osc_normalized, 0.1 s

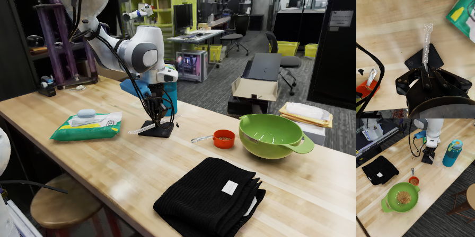R 586 109 35, 0 -1 -100, 23 97 -1, 11. Camera -8 -452 473, 70 54 -46, 60 -80 -3

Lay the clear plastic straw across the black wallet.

[0.000, 0.000, 0.000, 0.000, 0.000, 0.000, 0.99]
